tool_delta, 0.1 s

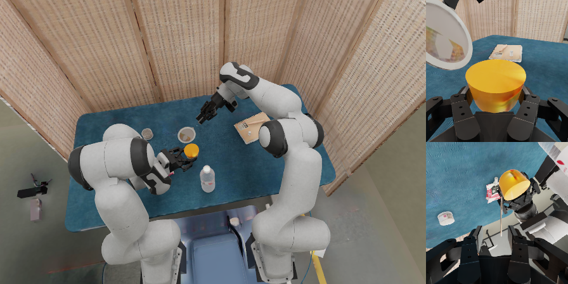R -75 1010 720, -70 52 -49, 28 -44 -85, 37. L -129 1128 589, 74 30 60, 63 0 -77, 60. Camera 1235, -1 86 50, 100 1 0

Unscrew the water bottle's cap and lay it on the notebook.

R488551494506515502523 L470515513500501500460
